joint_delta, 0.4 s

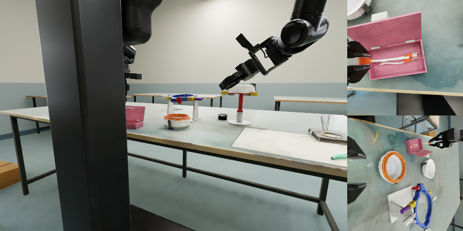R joints 46 -107 19 -104 -48 -41 28, 270 -293 205, 14 81 -57, 99 -17 0, 39. L joints 97 127 52 -141 74 67 20, 178 214 103, 0 1 -100, -100 -2 0, 12. Camera -479 -451 212, 87 47 -18, 47 -88 0

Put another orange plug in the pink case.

R500500500500500500500501 L559517500554491463527488
